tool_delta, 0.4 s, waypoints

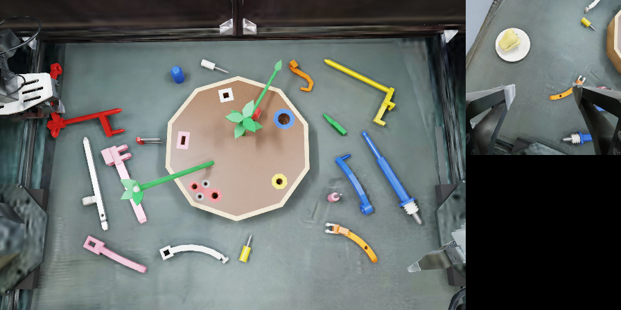R 250 501 -75, -47 86 -20, -38 0 92, 62. L -376 689 246, 17 97 15, -97 19 -16, 30. Camera 718, -1 98 22, 100 1 0

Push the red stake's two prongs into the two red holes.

R500500500501500500501 L501499504500501501501
